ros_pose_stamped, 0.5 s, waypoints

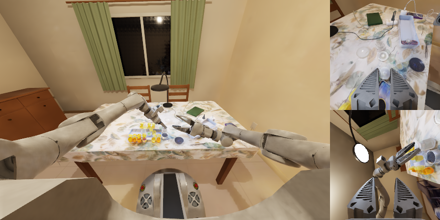R 279 -54 211, 27 93 26, -14 30 -94, 76. L 406 28 70, 26 -48 -84, -87 -48 0, 41. Base. Camera -235 24 594, 87 -1 -49, -2 -100 -2
right_pose: {position: {x: 0.2793, y: -0.0536, z: 0.2112}, orientation: {x: -0.589, y: 0.151, z: -0.022, w: 0.793}}
right_gripper: {position: 0.0760}
left_pose: {position: {x: 0.4061, y: 0.0278, z: 0.0702}, orientation: {x: 0.826, y: -0.487, z: 0.245, w: 0.144}}
left_gripper: {position: 0.0407}
base: {forward: 0.0000, left: 0.0000, turn_left: 0.000}

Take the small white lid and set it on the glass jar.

right_pose: {position: {x: 0.2785, y: -0.0525, z: 0.2107}, orientation: {x: -0.591, y: 0.153, z: -0.020, w: 0.792}}
right_gripper: {position: 0.0776}
left_pose: {position: {x: 0.4060, y: 0.0258, z: 0.0682}, orientation: {x: 0.824, y: -0.487, z: 0.246, w: 0.152}}
left_gripper: {position: 0.0536}
base: {forward: -0.0005, left: 0.0005, turn_left: 0.000}
